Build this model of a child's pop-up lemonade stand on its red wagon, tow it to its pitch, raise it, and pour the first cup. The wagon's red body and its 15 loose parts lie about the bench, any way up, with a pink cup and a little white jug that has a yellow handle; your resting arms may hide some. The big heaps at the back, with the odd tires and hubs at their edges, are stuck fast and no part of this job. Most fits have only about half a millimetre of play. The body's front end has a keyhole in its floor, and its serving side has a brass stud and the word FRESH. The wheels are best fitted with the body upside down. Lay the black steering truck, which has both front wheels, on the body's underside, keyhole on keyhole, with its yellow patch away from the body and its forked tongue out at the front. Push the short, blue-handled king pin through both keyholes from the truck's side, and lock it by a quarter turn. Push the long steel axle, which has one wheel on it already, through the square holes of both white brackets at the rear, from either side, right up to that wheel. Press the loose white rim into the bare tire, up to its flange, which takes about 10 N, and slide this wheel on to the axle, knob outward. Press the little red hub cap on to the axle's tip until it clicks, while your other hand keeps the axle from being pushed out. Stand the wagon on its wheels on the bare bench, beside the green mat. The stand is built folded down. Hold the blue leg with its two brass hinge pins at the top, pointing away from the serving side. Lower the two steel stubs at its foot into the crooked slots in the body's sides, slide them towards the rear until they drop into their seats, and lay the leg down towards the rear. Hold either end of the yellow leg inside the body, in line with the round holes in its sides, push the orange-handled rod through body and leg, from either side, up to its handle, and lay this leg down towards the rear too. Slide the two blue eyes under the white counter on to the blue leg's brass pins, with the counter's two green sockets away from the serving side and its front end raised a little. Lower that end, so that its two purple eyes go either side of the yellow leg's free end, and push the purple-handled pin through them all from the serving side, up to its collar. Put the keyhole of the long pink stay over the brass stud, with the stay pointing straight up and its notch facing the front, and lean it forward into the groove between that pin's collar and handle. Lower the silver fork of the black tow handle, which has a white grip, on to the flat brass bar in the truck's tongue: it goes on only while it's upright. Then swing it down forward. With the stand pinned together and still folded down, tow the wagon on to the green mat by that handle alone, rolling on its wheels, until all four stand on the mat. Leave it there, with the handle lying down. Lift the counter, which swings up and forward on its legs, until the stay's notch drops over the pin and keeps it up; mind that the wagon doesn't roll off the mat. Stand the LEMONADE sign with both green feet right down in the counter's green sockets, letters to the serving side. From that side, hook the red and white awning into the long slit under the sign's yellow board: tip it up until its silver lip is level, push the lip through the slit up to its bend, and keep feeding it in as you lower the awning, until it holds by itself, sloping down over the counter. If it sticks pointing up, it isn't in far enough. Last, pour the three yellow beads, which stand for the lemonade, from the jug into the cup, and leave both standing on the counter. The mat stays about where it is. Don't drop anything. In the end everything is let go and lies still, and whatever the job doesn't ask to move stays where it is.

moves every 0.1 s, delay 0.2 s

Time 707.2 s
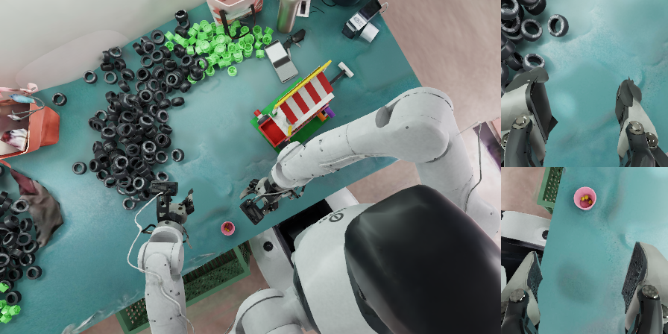C588 R498759226450569448434508575075e575652274 L444755242502577564600500497056e458700123

R492535488498497502500e487542512
R495523493e497533513
R494522492497498502500
R490527491498497504500
